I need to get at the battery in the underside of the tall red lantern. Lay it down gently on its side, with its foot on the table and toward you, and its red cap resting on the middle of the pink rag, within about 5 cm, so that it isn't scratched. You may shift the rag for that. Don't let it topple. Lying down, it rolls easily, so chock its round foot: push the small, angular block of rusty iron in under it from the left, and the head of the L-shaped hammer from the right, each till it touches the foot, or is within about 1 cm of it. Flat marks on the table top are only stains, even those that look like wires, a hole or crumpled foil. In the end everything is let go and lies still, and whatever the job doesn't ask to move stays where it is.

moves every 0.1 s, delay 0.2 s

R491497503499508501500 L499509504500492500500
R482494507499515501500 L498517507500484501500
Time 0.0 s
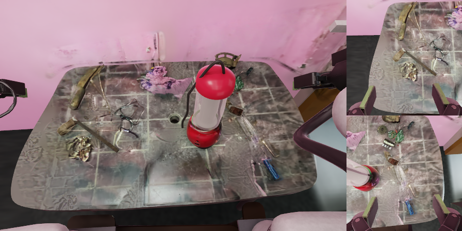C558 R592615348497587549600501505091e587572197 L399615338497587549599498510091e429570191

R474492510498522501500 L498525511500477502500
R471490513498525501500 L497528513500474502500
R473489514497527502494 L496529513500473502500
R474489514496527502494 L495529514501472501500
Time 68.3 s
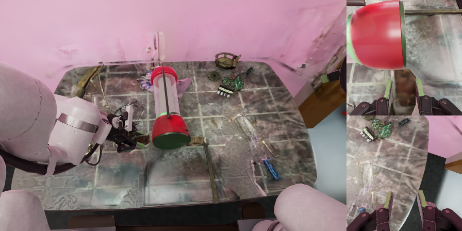C558 R631639377482591538590500543045e577545258 L475694342568574504507499400040e438550272

L491528514501499504490
L493521514502498502490
L494516514
L495514513
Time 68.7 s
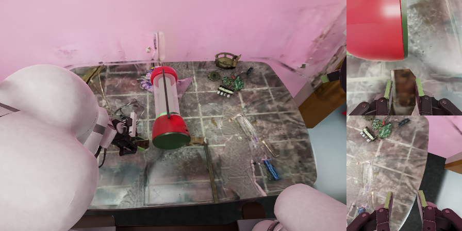C558 R631639377482591538590500543045e577545258 L473703342564576503506499400040e455557276

L496513513
L496513512
L496513512
L496512512
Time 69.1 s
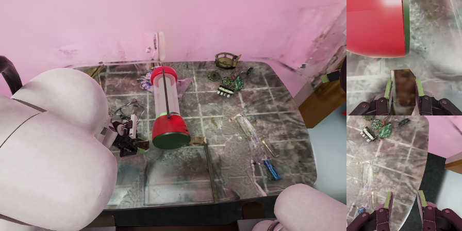C558 R631639377482591538590500543045e577545258 L473706342565576503506499400040e459559278

L495509512e521516504
L495506512e518513502
L495504512
L495502512
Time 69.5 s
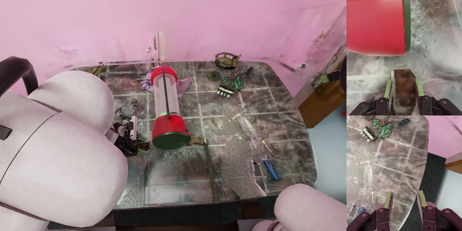C558 R631639377482591538590500543045e577545258 L473708342565576503506499400040e461561279

L496501512
L496501510
L497501506
L498501502
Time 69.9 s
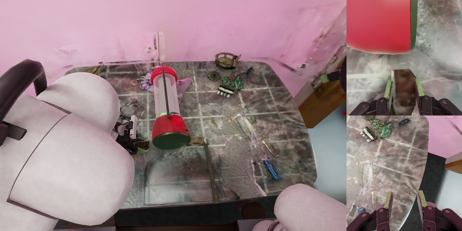C558 R631639377482591538590500543045e577545258 L472709345564576505507500400040e464563279

hold
hold
hold
hold
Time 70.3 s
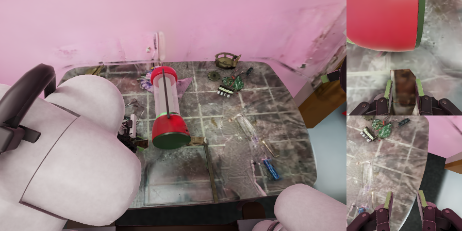C558 R631639377482591538590500543045e577545258 L472709345564577505507501400040e465564279

hold
L508499500
L514500500
L517500501
L518501501
L516502501
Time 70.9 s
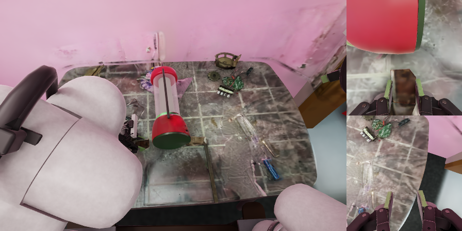C558 R631639377482591538590500543045e577545258 L474709346564576506507501400040e466564279

L513503501
L511504502e509505496
L510504502498499502490e510506495
L510505502498499502490
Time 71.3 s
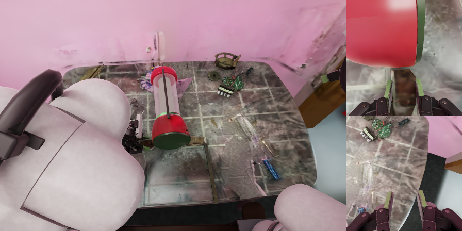C558 R631639377482591538590500543045e577545258 L479709346565575505506502400040e467565277

L509505502498499502490
L506504502
L504503502
L502503502
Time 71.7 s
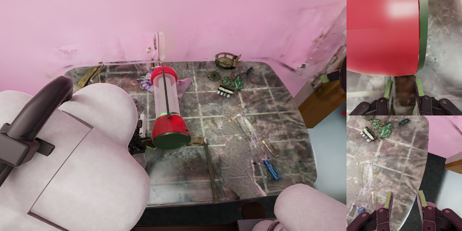C558 R631639377482591538590500543045e577545258 L481709346565576505506501400040e469565276

L502502502
L502502501
L502502501
L502502501
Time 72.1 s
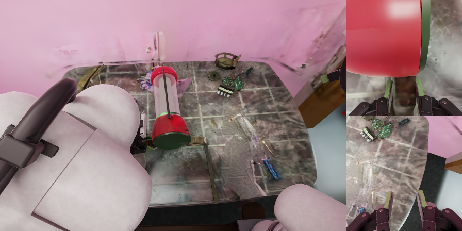C558 R631639377482591538590500543045e577545258 L481709346564576505506501400040e469566276

L501502501
hold
hold
hold
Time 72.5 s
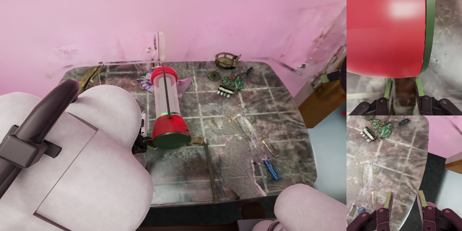C558 R631639377482591538590500543045e577545258 L482710346564577504507500400040e470566276

hold
hold
L499500501501499500525
L499500500501500500525
L499500500501500500525
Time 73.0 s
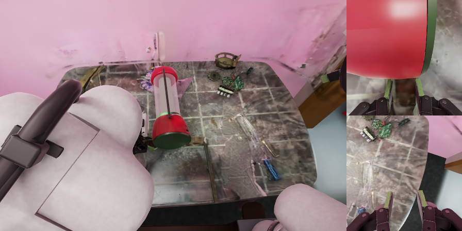C558 R631639377482591538590500543045e577545258 L482710347564577505507500400044e470566276

L499500499500500500518
L498500498500500500508
L498500497
L499500497
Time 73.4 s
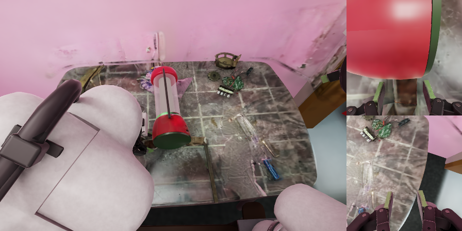C558 R631639377482591538590500543045e577545258 L482710347564577505508500400066e470566276

L499500497
L499500497
L499500497
L499500497
L499500497
L491489497
L484478497
L477467497
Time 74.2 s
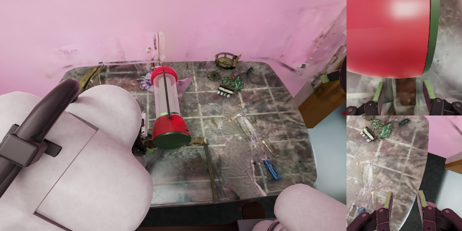C558 R631639377482591538590500543045e577545258 L481709347564577505508500400066e467564276

L474460496
L472452493
L470446491
L469443490498499498500
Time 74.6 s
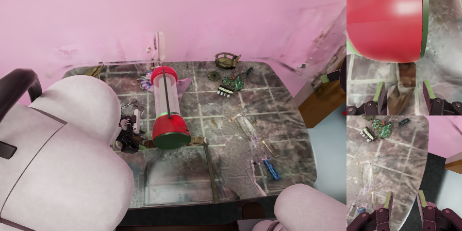C558 R631639377482591538590500543045e577545258 L471699348562578506506502400066e456557272

L471442488497499496500
L482460486496499496500e488489464
L489475489496499499500e509498472
L496484493
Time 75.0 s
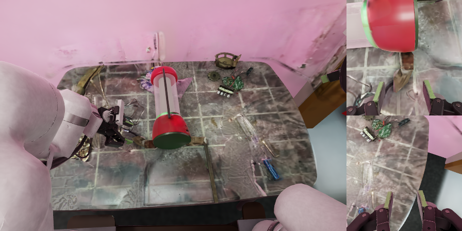C558 R631639377482591538590500543045e577545258 L462685346565575507508502400066e443549265

L500491496498501503500
L500493496499501504500
L499494497499501503500
L499494497498500503500
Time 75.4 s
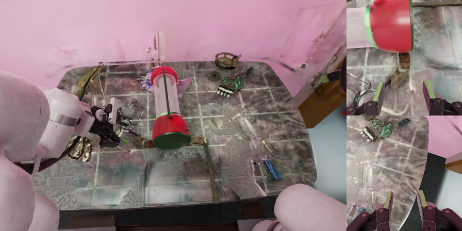C558 R631639377482591538590500543045e577545258 L462684345566575506508501400066e442548262

L498496498499500503500
L497497499
L497499500
L498500500
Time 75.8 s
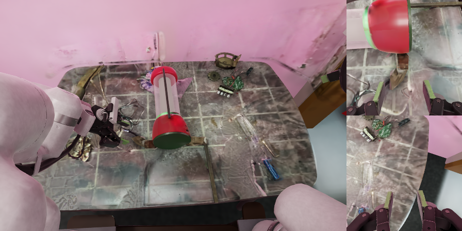C558 R631639377482591538590500543045e577545258 L462682344564577505508500400066e446549260

hold
hold
hold
hold
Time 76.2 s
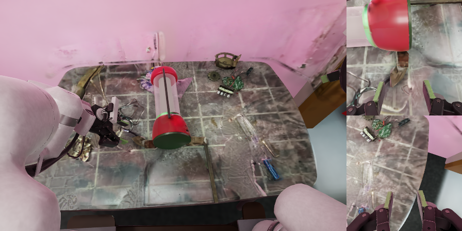C558 R631639377482591538590500543045e577545258 L462682344563577505508501400066e448549259

hold
hold
hold
hold
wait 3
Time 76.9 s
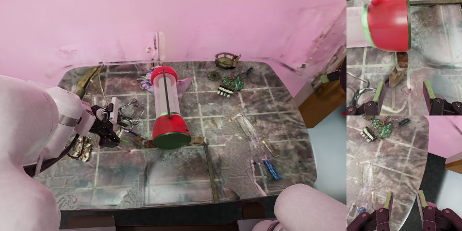C558 R631639377482591538590500543045e577545258 L462682344564577505508500400066e447549259

L499500502
L498500502
L498500502
L498500502
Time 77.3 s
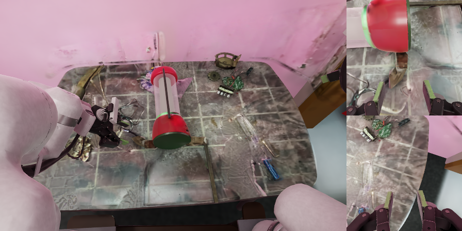C558 R631639377482591538590500543045e577545258 L462682344564577505508500400066e447549259

done
